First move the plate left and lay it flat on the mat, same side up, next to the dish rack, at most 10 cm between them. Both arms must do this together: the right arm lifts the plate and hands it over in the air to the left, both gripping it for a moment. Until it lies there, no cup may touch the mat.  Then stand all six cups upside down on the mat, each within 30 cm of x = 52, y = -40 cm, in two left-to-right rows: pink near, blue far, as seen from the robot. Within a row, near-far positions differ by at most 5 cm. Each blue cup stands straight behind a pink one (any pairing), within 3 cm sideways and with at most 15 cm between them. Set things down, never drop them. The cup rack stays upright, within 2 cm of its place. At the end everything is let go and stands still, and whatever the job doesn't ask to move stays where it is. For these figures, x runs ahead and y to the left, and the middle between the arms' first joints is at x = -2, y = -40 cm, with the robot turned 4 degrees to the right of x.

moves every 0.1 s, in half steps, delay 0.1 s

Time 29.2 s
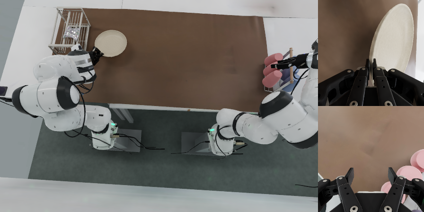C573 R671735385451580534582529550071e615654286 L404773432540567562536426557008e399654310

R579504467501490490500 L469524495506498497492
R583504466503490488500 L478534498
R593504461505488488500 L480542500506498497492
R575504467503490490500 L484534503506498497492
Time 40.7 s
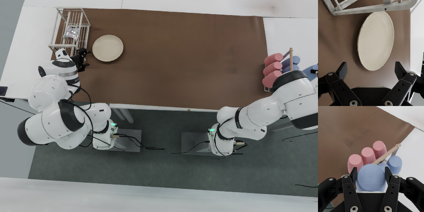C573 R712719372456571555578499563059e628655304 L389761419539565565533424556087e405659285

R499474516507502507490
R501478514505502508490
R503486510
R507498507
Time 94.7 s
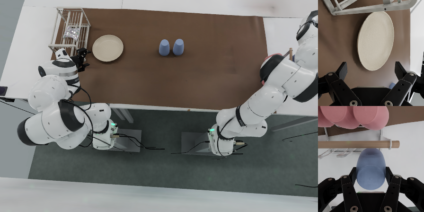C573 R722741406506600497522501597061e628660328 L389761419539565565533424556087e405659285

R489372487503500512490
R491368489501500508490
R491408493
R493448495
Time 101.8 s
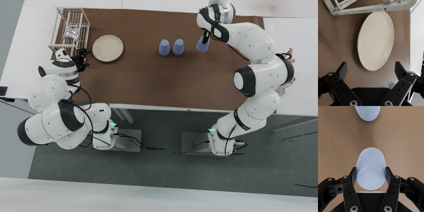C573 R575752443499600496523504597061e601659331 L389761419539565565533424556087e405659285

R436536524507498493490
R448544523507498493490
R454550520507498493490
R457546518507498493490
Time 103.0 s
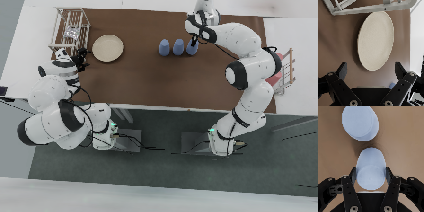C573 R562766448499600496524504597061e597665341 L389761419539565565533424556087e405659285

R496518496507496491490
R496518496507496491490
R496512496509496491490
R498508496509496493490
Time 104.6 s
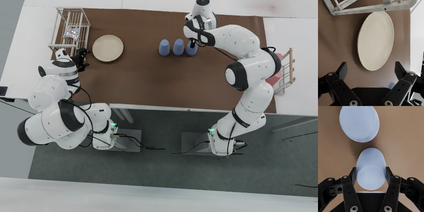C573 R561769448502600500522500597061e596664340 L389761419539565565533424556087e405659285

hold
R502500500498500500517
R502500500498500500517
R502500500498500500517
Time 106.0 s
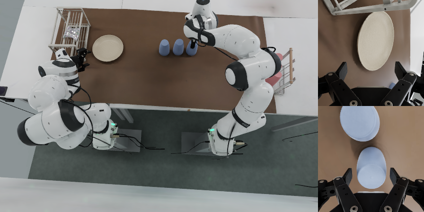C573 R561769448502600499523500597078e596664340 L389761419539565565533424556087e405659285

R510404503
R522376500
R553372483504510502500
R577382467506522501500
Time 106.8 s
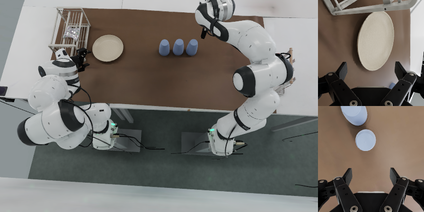C573 R577742446504600501539497592078e601658329 L389761419539565565533424556087e405659285

R556496437508540503500
R546498450508534503500
R555494447510536503500
R563492446512540503500
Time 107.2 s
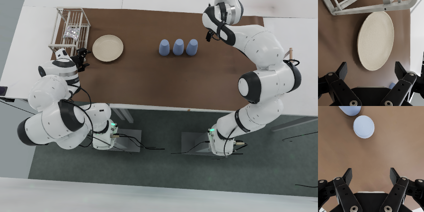C573 R585741439504600501556497583078e604656321 L389761419539565565533424556087e405659285

R552494453510534503500
R560494448512536503500
R563492446512540501500
R552496455512532501500
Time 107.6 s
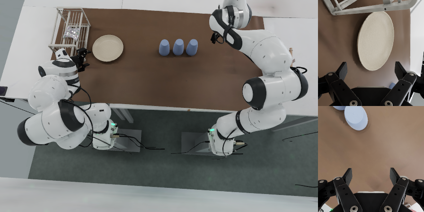C573 R594739433504600503570495571078e607654314 L389761419539565565533424556087e405659285

R560494450512534501500
R566492448514538501500
R556494455512534499500
R560494450512536499500
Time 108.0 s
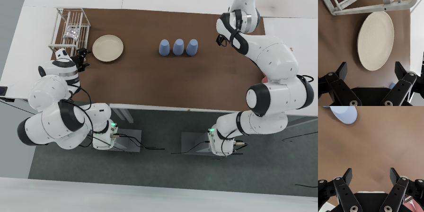C573 R603737428505600505582493556078e608653306 L389761419539565565533424556087e405659285

R566494448514538499500
R554498455512532499500
R562496450512534501500
R566496448514538501500
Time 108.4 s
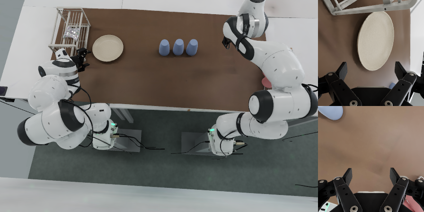C573 R613736422507600506591491540078e609652298 L389761419539565565533424556087e405659285

R558498455512534501500
R562498450514536499500
R566496448514538499500
R556498455514532499500
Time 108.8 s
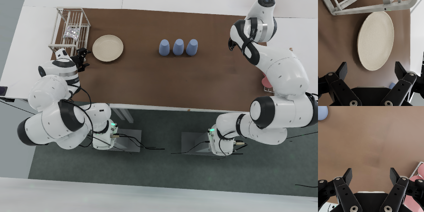C573 R622735416508599507597490522078e610653292 L389761419539565565533424556087e405659285

R562498450514534501500
R568498448514538499500
R560500454512534499500
R564502452512534499500
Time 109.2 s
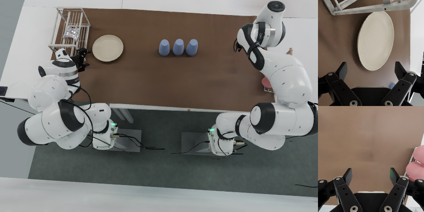C573 R632733409510599509599490503078e609654285 L389761419539565565533424556087e405659285

R566502448514536499500
R560502452512534499500
R564502450514534499500
R568502448514536499500
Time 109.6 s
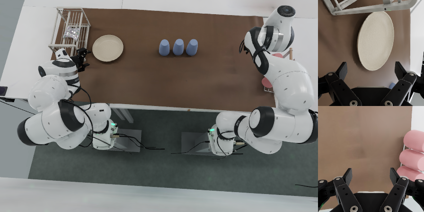C573 R643733403512599509598489484078e608655281 L389761419539565565533424556087e405659285

R562504452514534499500
R566506450514534499500
R568506448514536499500
R564506450514534499500
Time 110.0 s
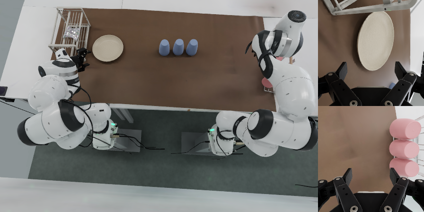C573 R654732396514599509594490466078e606656277 L389761419539565565533424556087e405659285

R568506450514536499500
R569506447514536497500
R564506452512534497500
R566510452514534497500
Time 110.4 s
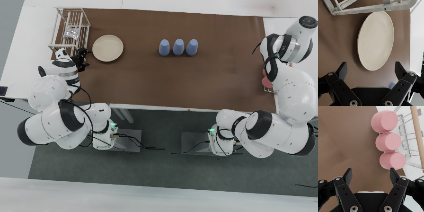C573 R665732389516598509585490449078e604657274 L389761419539565565533424556087e405659285

R566512452514536497500
R564514454514534497500
R549528463512526499500
R532538477510516497500
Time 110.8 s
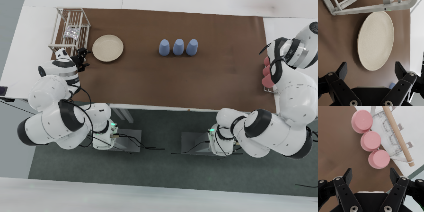C573 R676733382518598508575492434078e602657274 L389761419539565565533424556087e405659285

R519544486508510497500
R511544493508508497500
R510540497508506497500
R512534499506504497500
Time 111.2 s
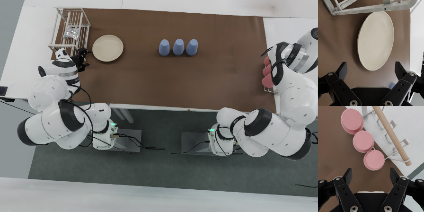C573 R679737379519598509570493429078e602657274 L389761419539565565533424556087e405659285

R512532499506504497500
R512530499506504497500
R512530501506504497500
R512530501506504497500
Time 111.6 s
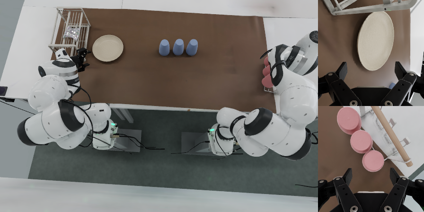C573 R680740379519598509569493428078e602657274 L389761419539565565533424556087e405659285

R510526501504504498500
R508520501
R506516501
R506514503
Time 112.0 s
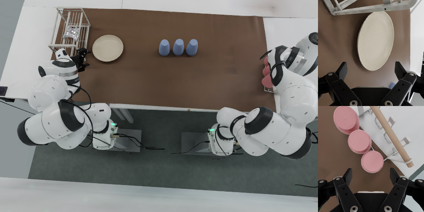C573 R681742378519598509568494427078e602657275 L389761419539565565533424556087e405659285

R506512503506500497500
R506512503506500497500
R504512502
R502508500
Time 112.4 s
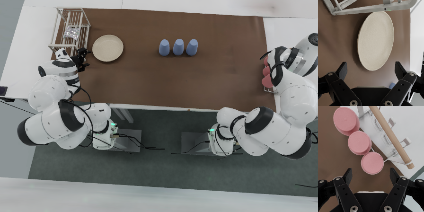C573 R682743379520598510568494427078e602657275 L389761419539565565533424556087e405659285

R500504500
hold
hold
hold
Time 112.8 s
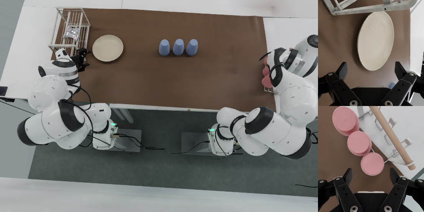C573 R682744379520597511568494427078e602657275 L389761419539565565533424556087e405659285

hold
R504516500
R506530501
R506534501
R508538503
R509536505
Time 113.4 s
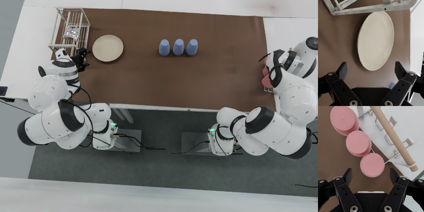C573 R682747379520597512568495427078e603656275 L389761419539565565533424556087e405659285

R509534505
R509524505
R508522503
R508520503
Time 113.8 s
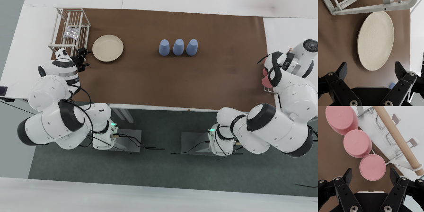C573 R683751379520597512568495427078e604656277 L389761419539565565533424556087e405659285

R508520503
R506522503
R506522503
R506518503
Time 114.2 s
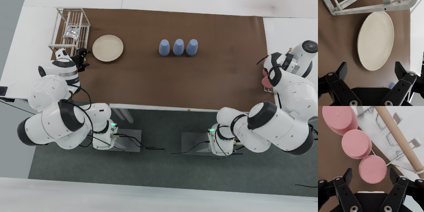C573 R684754380520597512568495427078e605655279 L389761419539565565533424556087e405659285

R506512501
R506508501
R504504502
R504504502
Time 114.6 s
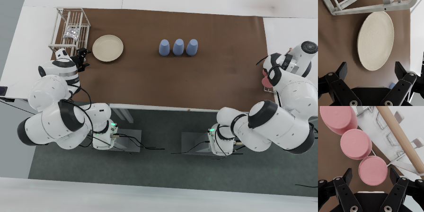C573 R684755380520597512568495427078e605655280 L389761419539565565533424556087e405659285

R504504502
R504504502
R504502502
hold
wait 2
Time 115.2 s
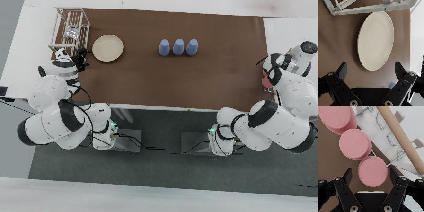C573 R684756380520597511568495427078e605655280 L389761419539565565533424556087e405659285

R502496502
hold
hold
hold
hold
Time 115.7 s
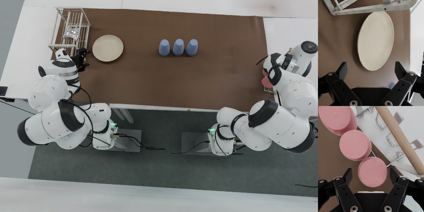C573 R685756380520597512568495427078e605655280 L389761419539565565533424556087e405659285

R500502498500502502460
R498502498500502502460
R498500498500500500460
R498500500500500500460
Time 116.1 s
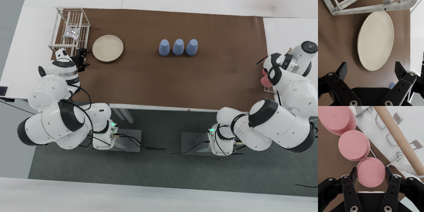C573 R685756380520597512568495427060e606655281 L389761419539565565533424556087e405659285

R498500500500500500460
R498500500500500500460
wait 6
R498480498
R498460496502500500490
R498430496506500497490
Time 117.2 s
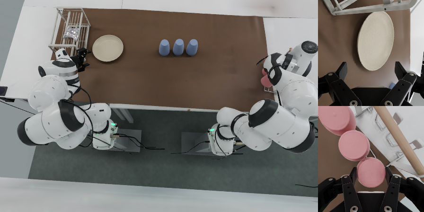C573 R685755380520597512568495426060e605655280 L389761419539565565533424556087e405659285

R493406495512500495490
R489382493517498492490
R485368487521498492490
R485360485519498492490
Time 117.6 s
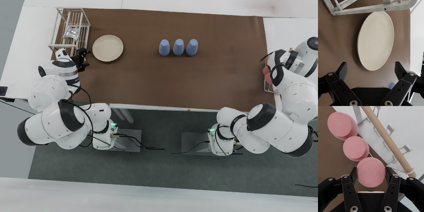C573 R687744381523596515567496426060e603656276 L389761419539565565533424556087e405659285

R483356486517498492490
R483396488512498497490
R483438492508496499490
R485476493
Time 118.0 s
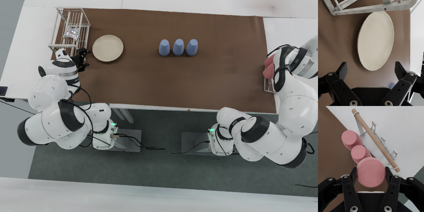C573 R686725380528593523566498425060e599660267 L389761419539565565533424556087e405659285

R486494497
R486498497
R486498497
R486498497
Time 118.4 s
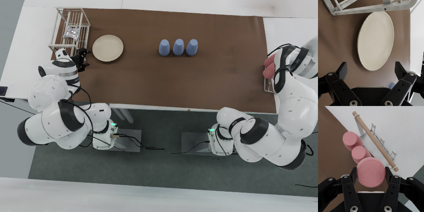C573 R686724379528593523566498425060e598660266 L389761419539565565533424556087e405659285

R486496499
R488496499
R492496499
R494498499
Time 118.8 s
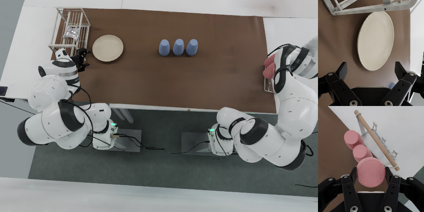C573 R685724379527593524567499426060e598661266 L389761419539565565533424556087e405659285

hold
hold
hold
hold
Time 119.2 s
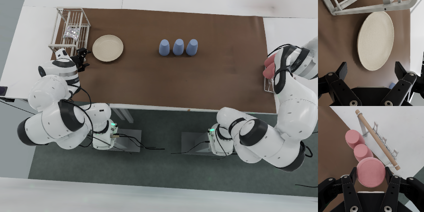C573 R684723379526593525568500427060e598661265 L389761419539565565533424556087e405659285

hold
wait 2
R473498509
R443498517
R437498516
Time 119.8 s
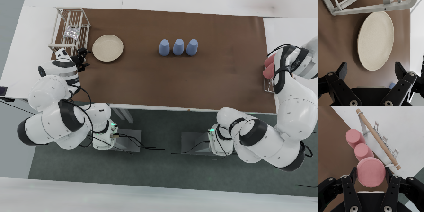C573 R683724380526593525568500427060e597661265 L389761419539565565533424556087e405659285

R423500517
R415502516
R407504519
R429504513
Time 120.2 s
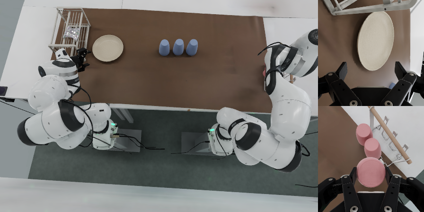C573 R672724383527593524569499428060e595663263 L389761419539565565533424556087e405659285

R427506513502506500490
R425508515
R411510518
R431506514
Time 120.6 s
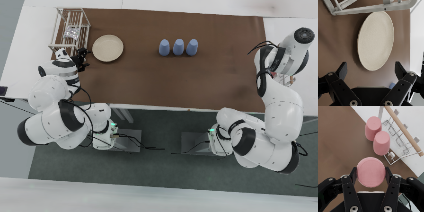C573 R660725386527593524569499427060e593664260 L389761419539565565533424556087e405659285

R429508515
R425510515500504500490
R413512518
R431510514
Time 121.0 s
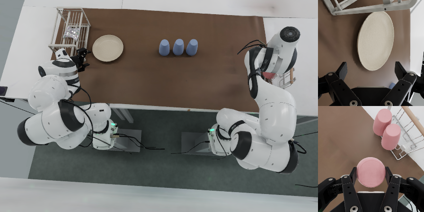C573 R649727388527593524569499427060e592665259 L389761419539565565533424556087e405659285

R429510515
R425510515
R415512518
R431508514
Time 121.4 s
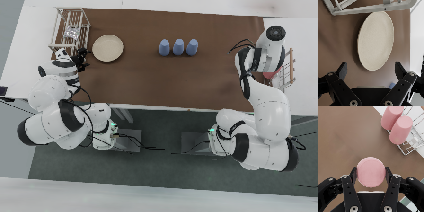C573 R638729391528593524569498427060e592665259 L389761419539565565533424556087e405659285

R429508515
R425510517
R414512522
R431510518500504500490
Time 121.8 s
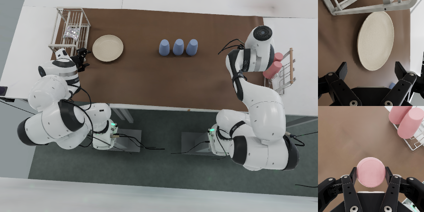C573 R627731393528593524569498427060e591666259 L389761419539565565533424556087e405659285

R430512521
R424514525
R412518530
R428512531
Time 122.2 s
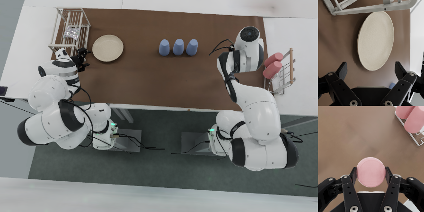C573 R616733395529592524568498427060e591666259 L389761419539565565533424556087e405659285

R425510535
R419508540500502502490
R406510543
R421508539
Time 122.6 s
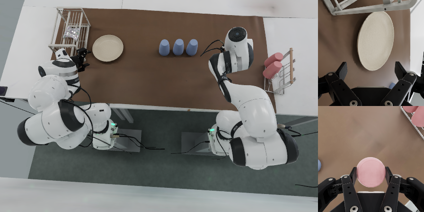C573 R606736397530592524568497427060e591664261 L389761419539565565533424556087e405659285

R417510542
R413510542
R402512545
R417508542
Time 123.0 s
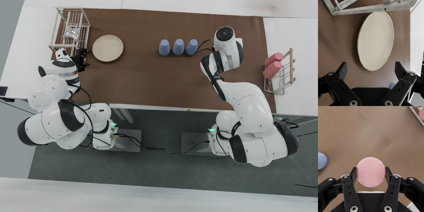C573 R595738399531592524568496427060e590662265 L389761419539565565533424556087e405659285

R413508542
R410510544
R398512548500502504490
R415508542
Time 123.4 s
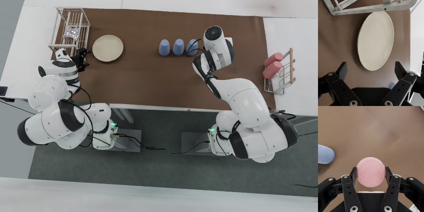C573 R584740402531592523568495427060e590660271 L389761419539565565533424556087e405659285

R416510544
R418508548
R410508550
R430504547
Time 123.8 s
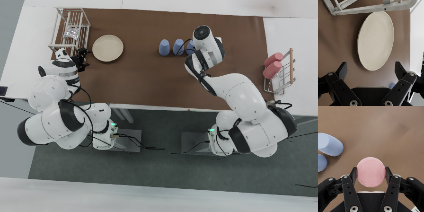C573 R572743404529593523569496427060e589658277 L389761419539565565533424556087e405659285

R428504549
R426504551
R414506552
R432504546
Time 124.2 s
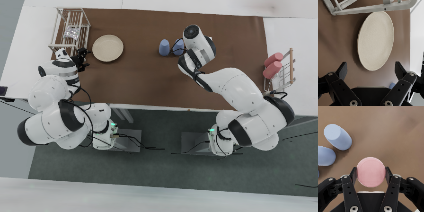C573 R560746407529593523569497427060e589656285 L389761419539565565533424556087e405659285

R428504547
R424504549502504496490
R412504552
R426502547
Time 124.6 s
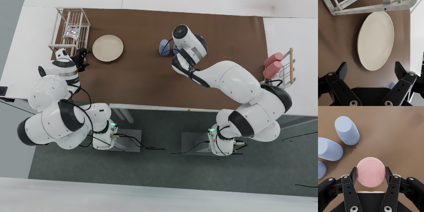C573 R550748410531592523568495427060e589655295 L389761419539565565533424556087e405659285

R422504549
R421506553
R409508555
R422508547
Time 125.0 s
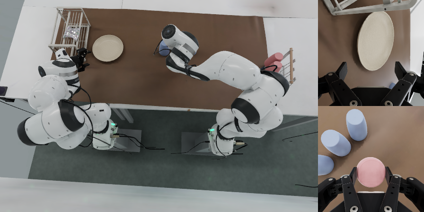C573 R540749413533591524568494427060e592655309 L389761419539565565533424556087e405659285

R416512548499504506490
R412516548
R400518549
R418518544
